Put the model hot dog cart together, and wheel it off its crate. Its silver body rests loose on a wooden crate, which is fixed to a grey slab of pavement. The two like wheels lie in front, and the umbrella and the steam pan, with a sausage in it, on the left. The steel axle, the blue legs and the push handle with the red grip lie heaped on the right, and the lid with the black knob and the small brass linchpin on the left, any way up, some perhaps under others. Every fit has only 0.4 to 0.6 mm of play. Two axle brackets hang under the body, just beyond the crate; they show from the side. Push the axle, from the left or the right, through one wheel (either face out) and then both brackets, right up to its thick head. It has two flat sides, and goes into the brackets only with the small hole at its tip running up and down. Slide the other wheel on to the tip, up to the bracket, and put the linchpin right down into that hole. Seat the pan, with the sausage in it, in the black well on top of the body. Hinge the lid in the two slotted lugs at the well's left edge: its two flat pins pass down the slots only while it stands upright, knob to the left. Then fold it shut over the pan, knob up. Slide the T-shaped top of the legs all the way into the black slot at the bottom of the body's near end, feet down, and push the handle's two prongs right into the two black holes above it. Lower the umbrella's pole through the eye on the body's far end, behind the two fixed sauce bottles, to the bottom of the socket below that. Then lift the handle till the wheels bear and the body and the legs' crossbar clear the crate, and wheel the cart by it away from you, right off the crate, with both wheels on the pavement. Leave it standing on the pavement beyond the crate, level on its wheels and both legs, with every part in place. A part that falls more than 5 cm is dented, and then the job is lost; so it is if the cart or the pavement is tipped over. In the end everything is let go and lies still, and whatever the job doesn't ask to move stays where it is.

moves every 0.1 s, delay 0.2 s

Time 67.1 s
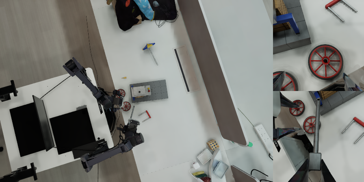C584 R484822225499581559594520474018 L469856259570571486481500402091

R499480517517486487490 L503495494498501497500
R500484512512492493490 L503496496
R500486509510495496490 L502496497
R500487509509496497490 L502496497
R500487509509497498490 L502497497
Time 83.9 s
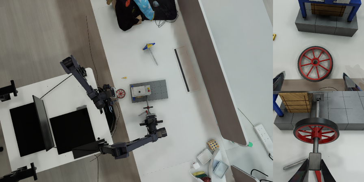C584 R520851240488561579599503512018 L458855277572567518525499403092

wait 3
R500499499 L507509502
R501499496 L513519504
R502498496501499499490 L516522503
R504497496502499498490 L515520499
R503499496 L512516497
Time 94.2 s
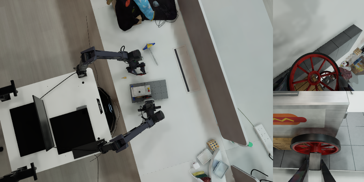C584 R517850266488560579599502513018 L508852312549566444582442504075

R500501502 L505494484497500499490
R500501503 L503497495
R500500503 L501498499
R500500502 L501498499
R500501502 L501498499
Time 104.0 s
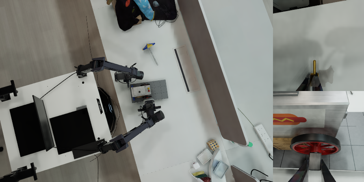C584 R517850266488560579599503513018 L473868311470595496489501599011

R500500503 L501504501
R500500502 L501504501
R500501502 L501503502
R500501502 L501504502
R500500502 L501504502
R500500503 L501504502
R500501502 L502491502500499494490
R500501502 L502478502499499489490
R500500502 L506465499498485490490
R500500502 L512461496497471492490
R500501503 L513466494495455501490
R500501502 L513469493494446507490
R500500502 L513476492494441512490
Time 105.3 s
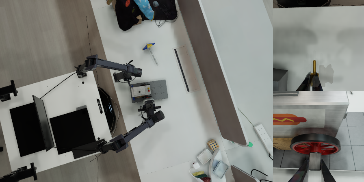C584 R517850266488560579599503513018 L476856310483598490467504594011

R500500502 L512482491493441516490
R500501502 L513485490492441517490
R500501502 L514486490492441517490
R500500502 L516486490492442520490
R500500502 L517487490491443522490
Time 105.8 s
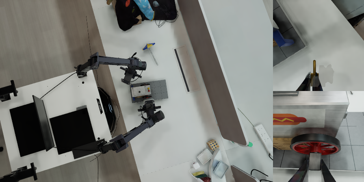C584 R517850266488560579599503513018 L483846308484593468406495533011

R500500503 L516488490490445525490
R500501502 L517487490489446527490
R500501502 L517486489488447529490
R500500502 L517486490487448531490
R500500503 L518485490486450533490
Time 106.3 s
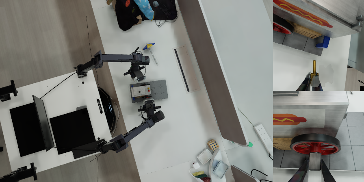C584 R517850266488560579599503513018 L490842305489584447421460454011

R500500503 L519485490486452535490
R500500502 L519485490485454537490
R500501502 L519484491484455539490
R500501502 L519484492483458541490
R500500502 L519485492482460543490
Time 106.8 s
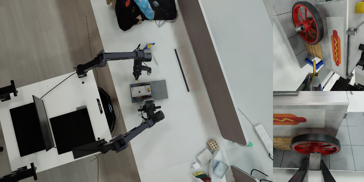C584 R517850266488560579599503513018 L498837301495569428501428431011

R500500503 L519487491481462545490
R500501502 L520488492481464545490
R500500502 L521492493480465545490
R500500502 L522496494480466545490
R500500503 L520502495481473542490
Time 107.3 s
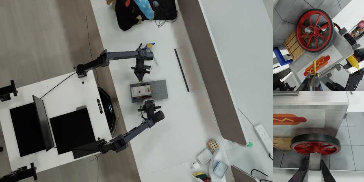C584 R517850266488560579599503513018 L506833298502550413581448472011

R500501502 L519502495481478536490
R500501502 L512509496486487522490
R500500502 L507517499493494510490
R500501502 L504508499496498501490
R500501502 L503500499497499499490
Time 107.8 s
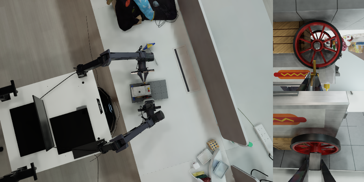C584 R517850266488560579599503513018 L512839296510535407599499511011

R500500503 L503495499497499498490
R500500503 L502494499497500498490
R500501502 L502493499497500498490
R500501502 L502493499497500498490
R500500502 L501496499
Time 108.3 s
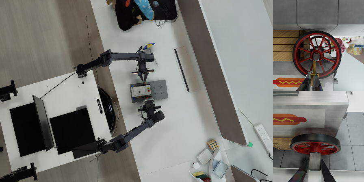C584 R517850266488560579599503513018 L513841296511534407599501512011

R500501502 L501497500
R500501502
R500500502
R500500503
R500501503
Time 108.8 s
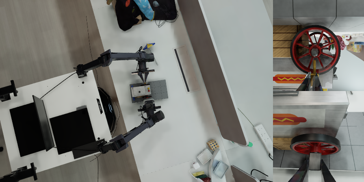C584 R517850266488560579599503513018 L513840295511532406599500512011

R500500502 L500501501
R500500502 L500502502
R500501502 L500502503500499500490
R500501503 L500502503
R500500503
R500500502
R500500502
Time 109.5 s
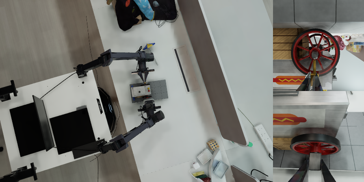C584 R517850266488560579599503513018 L513841296512532406599500512011

R500500502
R500501502
R500501503
R500500502
R500500502
R500501502
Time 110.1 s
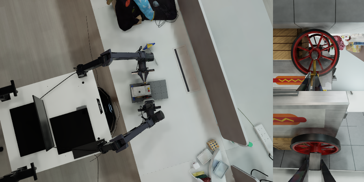C584 R517850266488560579599503513018 L513841296512532406599500513011

R500501502
R500500503
R500500503 L500502500
R500501502 L500504501
R500501502 L500504501
R500500502 L500505501
R500500503 L500505500
R500501503 L500506500
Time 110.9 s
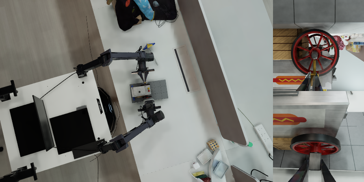C584 R517850266488560579599503513018 L513841296512532406599500513011

R500500502 L500508500
R500500502 L500510499
R500500502 L500510500
R500501502 L500512500
R500501502 L500515500
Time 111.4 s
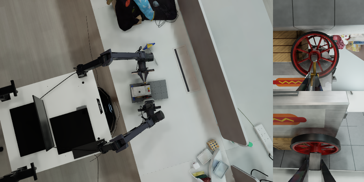C584 R517850266488560579599503513018 L513842296513530406599499513011

R500500502 L500515500
R500500503 L500512500
R500501502 L500509500
R500500502 L500508500
R500501502 L500508500
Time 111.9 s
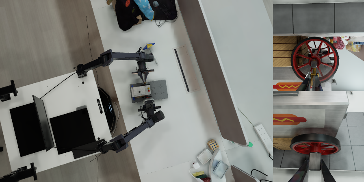C584 R517850266488560579599503513018 L513844296513530406599499513011

R500500503 L500506500
R500500503 L500504500
R500501502 L500502500
R500501502
R500500502
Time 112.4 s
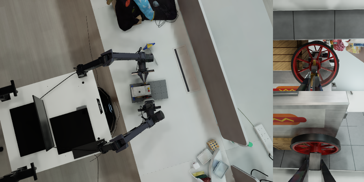C584 R517850266488560579599503513018 L513846296512531406599500513011

R500500502
R500501502500499499515 L500500500500500501515
R500501503500499499515 L500500500500500501515
R500500502500500499512 L500500500500500500511
R502501496
R503502495
R502501496
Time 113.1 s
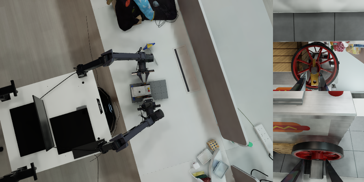C584 R516850268487559580599502515031 L513846296512532406599500513024

R501500498
hold
hold
R502493489 L496498512500499500500
R503486480 L493498523500497499500
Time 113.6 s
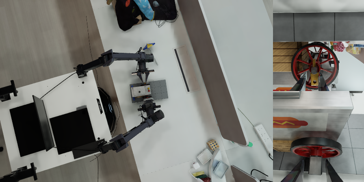C584 R517850267488560579599502514031 L513846296512532406599500513024

R504486474496493492540 L491494532505501490511
R503490475492485484540 L490489532511505479511
R500501477486473473540 L491487527520515467507
R500508478481465467525 L494489525526522459500
R499513480479457467513 L498492525529527455500
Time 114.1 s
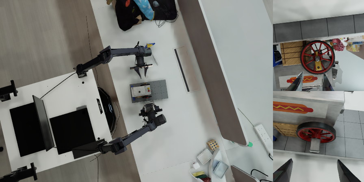C584 R519845257489567574597490523071 L510845308515538409598484510035

R498516480478454470500 L501498526530529456500
R497515478479450475500 L505501528531531457500
R499514478479449479500 L507504529531532459500
R498513478479447484500 L507506530531534462500
R497513478479445487500 L508506531532535463500
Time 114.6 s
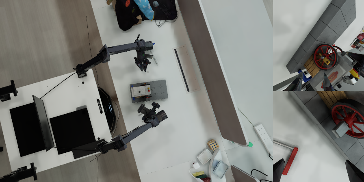C584 R521848249488591541549469582089 L511841320515565425560434455035

R497512479480447492500 L509505532533538466500
R498510480481450495500 L511503533535539467500
R498508483485461498500 L511501533536542472500
R497506487488470500500 L512503534538543476500
R498504492493482501500 L513503534538544479500
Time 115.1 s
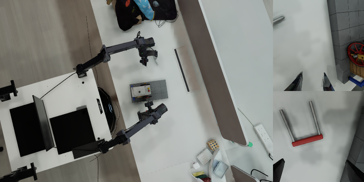C584 R521852242488599504471493595089 L516843333521586453486455412035

R497503495496491502500 L514507535539544482500
R498502496498497502500 L520510535538542484500
R498502497 L525510535537540486500
R498503497 L524505529530532489500
R498503497 L520505523523524493500
